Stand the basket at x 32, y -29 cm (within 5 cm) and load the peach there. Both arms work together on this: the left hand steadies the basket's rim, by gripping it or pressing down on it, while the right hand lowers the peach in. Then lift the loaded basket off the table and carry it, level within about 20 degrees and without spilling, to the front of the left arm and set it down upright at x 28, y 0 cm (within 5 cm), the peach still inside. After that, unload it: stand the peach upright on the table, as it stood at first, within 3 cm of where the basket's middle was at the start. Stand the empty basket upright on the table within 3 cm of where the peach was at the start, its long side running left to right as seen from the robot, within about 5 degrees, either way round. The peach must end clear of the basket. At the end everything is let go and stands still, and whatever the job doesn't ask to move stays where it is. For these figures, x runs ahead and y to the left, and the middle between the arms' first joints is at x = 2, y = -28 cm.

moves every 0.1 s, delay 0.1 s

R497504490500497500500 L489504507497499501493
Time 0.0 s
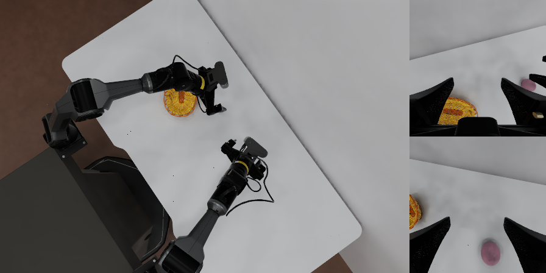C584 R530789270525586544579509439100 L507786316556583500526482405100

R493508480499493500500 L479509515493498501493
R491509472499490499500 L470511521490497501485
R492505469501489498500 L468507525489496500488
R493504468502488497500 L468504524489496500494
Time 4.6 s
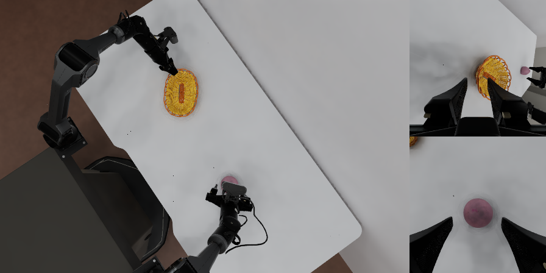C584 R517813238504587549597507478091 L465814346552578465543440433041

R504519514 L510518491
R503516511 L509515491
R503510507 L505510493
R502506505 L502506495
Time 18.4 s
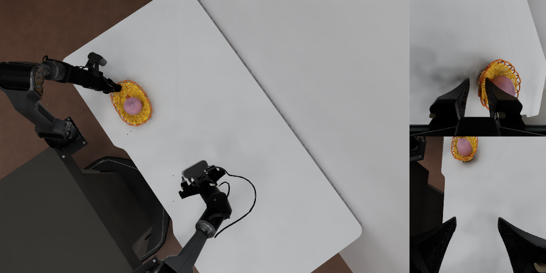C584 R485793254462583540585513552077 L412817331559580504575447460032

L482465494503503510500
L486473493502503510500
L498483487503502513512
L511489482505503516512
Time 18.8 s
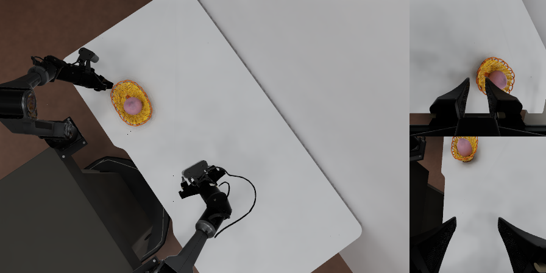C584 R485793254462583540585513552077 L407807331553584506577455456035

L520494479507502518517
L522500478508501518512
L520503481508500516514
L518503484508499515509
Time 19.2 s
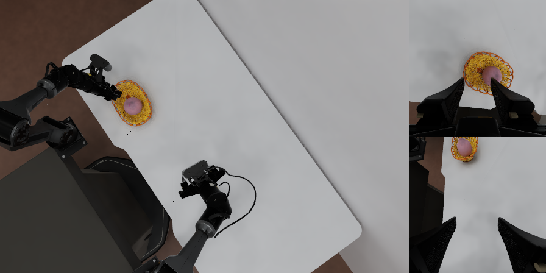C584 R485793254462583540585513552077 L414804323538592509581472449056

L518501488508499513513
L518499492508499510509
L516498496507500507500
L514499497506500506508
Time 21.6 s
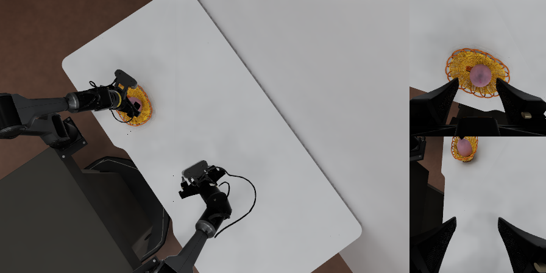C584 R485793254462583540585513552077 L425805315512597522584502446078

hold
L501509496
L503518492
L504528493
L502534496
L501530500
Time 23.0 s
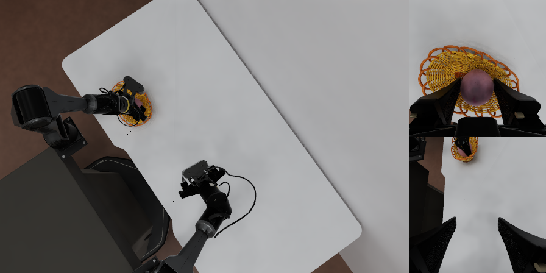C584 R485793254462583540585513552077 L429819314514596523583501445061

L495502500499499501493
L496501500499499501493
L497501500500500501493
L498493500
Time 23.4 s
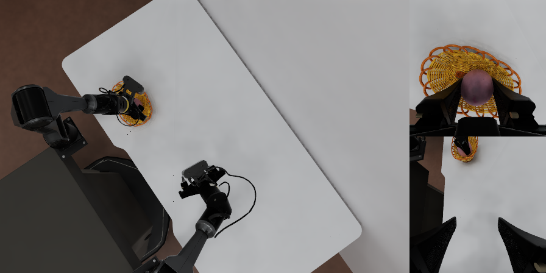C584 R485793254462583540585513552077 L428819314513596523583502445056

L498486500
L500471500
L504459501
L512458503
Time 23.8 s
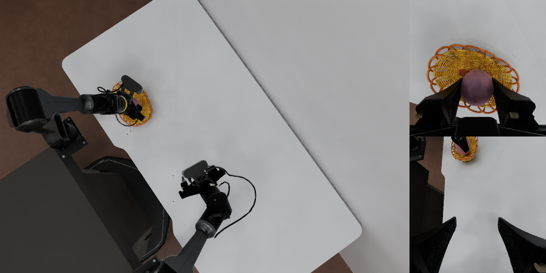C584 R485793254462583540585513552077 L427815314512597523583503445056

L516463503
L512476502
L508486501
L505492500
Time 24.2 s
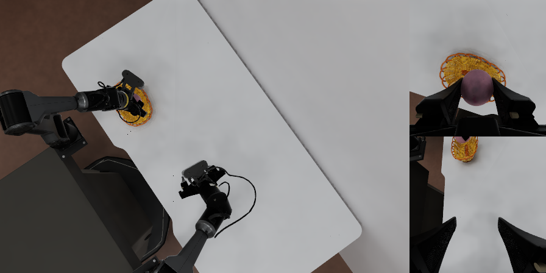C584 R485793254462583540585513552077 L430806315511597523584504445056

L505493500
L505493500
L505493500
L504494500
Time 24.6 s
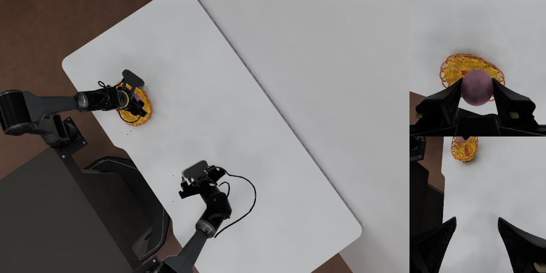C584 R485793254462583540585513552077 L431805315511597523584503445056

L502496500
L501498499
hold
hold
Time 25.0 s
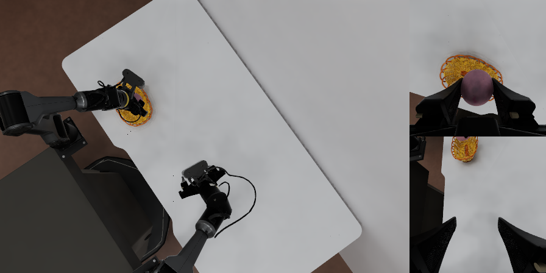C584 R485793254462583540585513552077 L431804315512597523584502445056

hold
hold
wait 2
R496501504499504502500 L507500502500505500490
R491502508498508504500 L514500504500510500490
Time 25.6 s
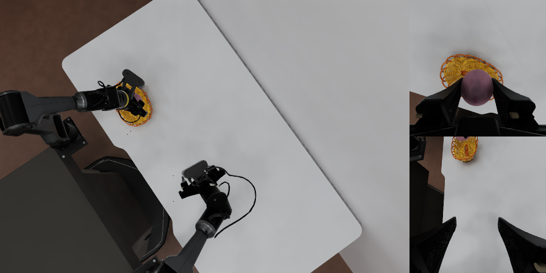C584 R485793254462583540585513552077 L431804315512597523583503445056

R484504514496515507490 L524502507500517500490
R479506519495520509490 L529505509499521501490
R477506522494522511488 L532506510499523501490
R477507523494523512493 L534505511500524501490
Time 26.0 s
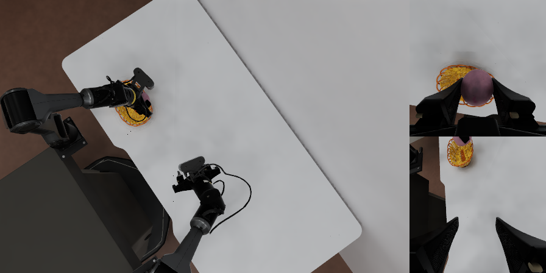C584 R480794258463583542590521539067 L439804316517597519571502430056

R478508522494524512491 L534505511500524501490
R477510522494524512494 L533506511500524501490
R477510522494524512492 L531507511500524501490
R477510522493523512494 L530507511500524502490
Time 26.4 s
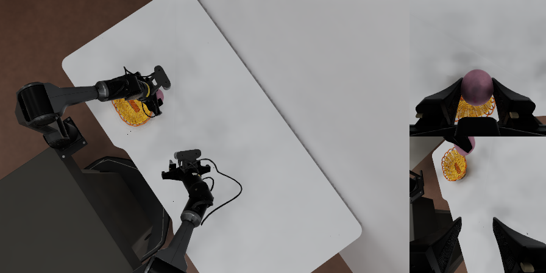C584 R472796264463581546593534515056 L452804320522596514549501413056

R478509522493523511493 L530507511499524502490
R478509522493523511495 L530507511499524502490
R479507524495524511494 L530510511499524502490
R479506526495524511500 L530513510499524502490
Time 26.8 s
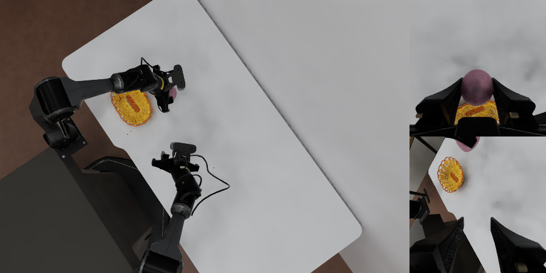C584 R464799269464580548588546490047 L463805323525597507523501403056

R479506526495524511495 L524522509499520501490
R479506526495524511500 L518530508499516501490
R479506525495524511500 L509536506499509501490
R479506525495523511500 L504538505500504501490
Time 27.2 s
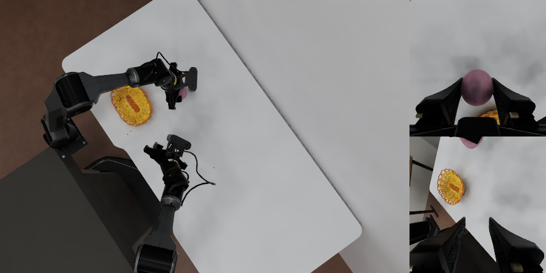C584 R456802275467580551577554465042 L471811324525597500500500400056

R479506525495523511500 L501531505
R480506525495522510500 L499525504
R487504518497515506500 L497518503
R489504516498514505495 L496514502
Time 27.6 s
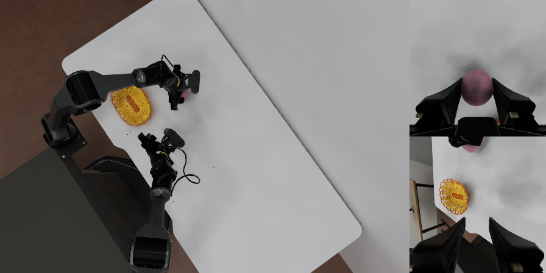C584 R449804281470579553558559444042 L473818325525597500497500400056

R490504516498513504500 L496511502
R489504516498513504500 L496510501
R492503513499509503500 L496510502
R494502511499507502500 L496510501
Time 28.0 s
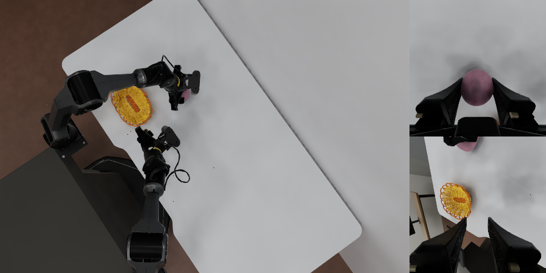C584 R445805284473580554547560435038 L473819325526597500497500400056

R495502511500506502500 L496510501
R495502511500507502500 L496509502
R494502511500506502500 L495510501
R496501510500505501500 L495510501
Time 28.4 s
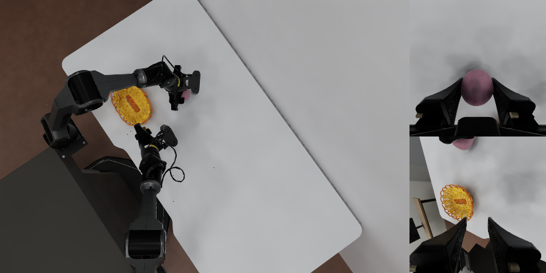C584 R442806286474580554539560430038 L473820325526597500497500400056

R496501509500504501500 L496508502
R496501509500505501500 L497506502
R497501508500503500500 L497505502
R498501507 L497504502
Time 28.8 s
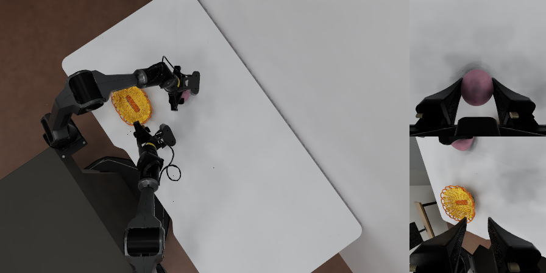C584 R441807287475581554534559427038 L473821325525597499497500400056

R500500506 L498503501
R500500505
R500500504
R499500504
